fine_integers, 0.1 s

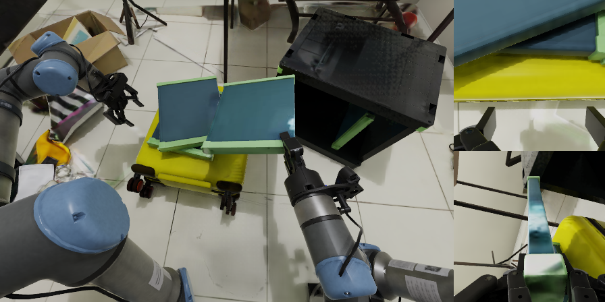R 442 -107 422, 96 11 -27, -23 -26 -94, 34. L 645 386 245, -8 -42 -91, -98 20 0, 88. Camera 207 44 855, 43 0 -90, 0 -100 1
44177,-10744,42206,-16509,11563,-11493,3380,64492,38617,24505,17577,-21504,3928,8759

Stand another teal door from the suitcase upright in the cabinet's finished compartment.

42627,-12743,43410,-17384,11952,-12052,27,64493,38617,24507,17560,-21526,3931,8760
